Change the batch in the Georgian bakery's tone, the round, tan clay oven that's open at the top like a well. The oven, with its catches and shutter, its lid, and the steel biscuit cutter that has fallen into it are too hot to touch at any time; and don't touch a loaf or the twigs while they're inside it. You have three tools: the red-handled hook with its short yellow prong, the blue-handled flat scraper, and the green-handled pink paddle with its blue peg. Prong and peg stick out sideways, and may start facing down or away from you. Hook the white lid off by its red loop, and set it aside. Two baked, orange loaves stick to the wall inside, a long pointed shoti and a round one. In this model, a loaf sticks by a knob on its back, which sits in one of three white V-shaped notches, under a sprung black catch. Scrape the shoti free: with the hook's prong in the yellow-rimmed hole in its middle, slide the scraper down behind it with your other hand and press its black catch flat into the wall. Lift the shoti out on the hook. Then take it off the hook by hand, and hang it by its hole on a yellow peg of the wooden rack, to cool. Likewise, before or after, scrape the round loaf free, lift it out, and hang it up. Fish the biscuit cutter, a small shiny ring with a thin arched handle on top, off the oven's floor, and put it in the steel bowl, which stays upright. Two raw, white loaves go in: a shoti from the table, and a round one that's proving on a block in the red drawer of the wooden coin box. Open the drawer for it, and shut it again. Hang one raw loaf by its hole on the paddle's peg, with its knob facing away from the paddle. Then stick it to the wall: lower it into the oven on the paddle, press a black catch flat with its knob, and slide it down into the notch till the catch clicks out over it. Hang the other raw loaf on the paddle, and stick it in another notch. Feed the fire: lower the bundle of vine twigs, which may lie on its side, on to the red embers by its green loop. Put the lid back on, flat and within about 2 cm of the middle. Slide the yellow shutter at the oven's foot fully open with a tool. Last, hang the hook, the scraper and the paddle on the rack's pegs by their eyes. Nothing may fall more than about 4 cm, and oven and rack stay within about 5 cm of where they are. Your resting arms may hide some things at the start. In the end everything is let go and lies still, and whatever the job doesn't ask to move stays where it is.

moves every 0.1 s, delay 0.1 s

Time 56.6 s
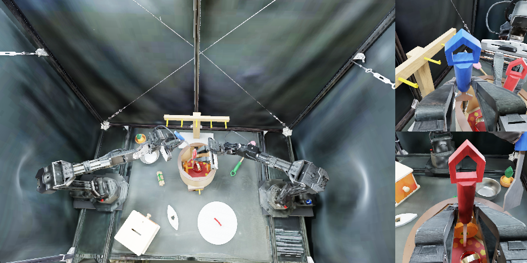C565 R500747331405530496495500600017 L489729348590523537538499408017

R500498500 L501489479499517513490
R500497500 L504494479498516514490
R500497500 L507499477497516515490
R500498500 L509501477498513514490
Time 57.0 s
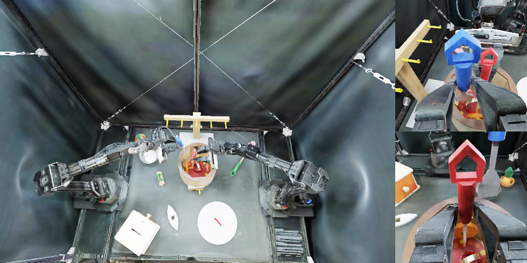C565 R500747331405530496495500600017 L489728339590539517517504402017

R500497501 L510500477499510512490
R500497501 L508505480500507508490
R500497501 L507511485500505505490
R500498500 L505513490499502503490
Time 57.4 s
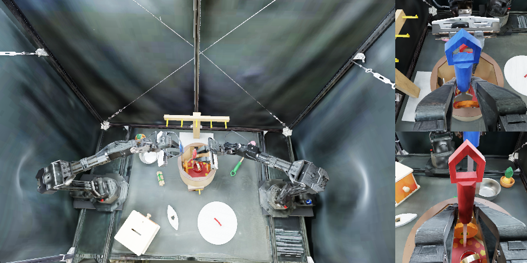C565 R500747331405530496495500600017 L490730333586550510507506400017

R500498500 L504511494
R500498500 L504511497
R500497501 L504512498
R500498500 L504513499
